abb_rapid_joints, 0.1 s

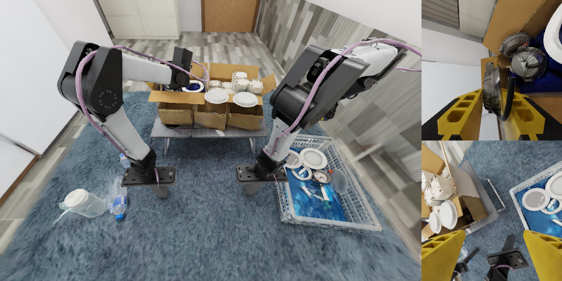R joints -61 76 73 -80 -31 -23, 183 -390 451, 49 16 -86, -49 -77 -42, 94. L joints -27 88 57 -3 -55 44, 410 178 457, 79 52 -33, -10 -42 -90, 25. Camera -248 -3 799, 61 -3 -79, -3 -100 2
T_ROB_R: MoveAbsJ [-61.4,76.1,72.5,-80.0,-30.6,-22.9], vmax, fine, tool0;
T_ROB_R: g_MoveTo 93.8;
T_ROB_L: MoveAbsJ [-26.7,87.9,56.7,-3.2,-54.8,43.9], vmax, fine, tool0;
T_ROB_L: g_MoveTo 25.4;

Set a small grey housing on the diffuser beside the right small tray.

T_ROB_R: MoveAbsJ [-63.3,73.7,72.8,-81.0,-31.8,-25.1], vmax, fine, tool0;
T_ROB_R: g_MoveTo 94.4;
T_ROB_L: MoveAbsJ [-29.3,78.9,44.9,23.3,-49.9,62.7], vmax, fine, tool0;
T_ROB_L: g_MoveTo 0.0;
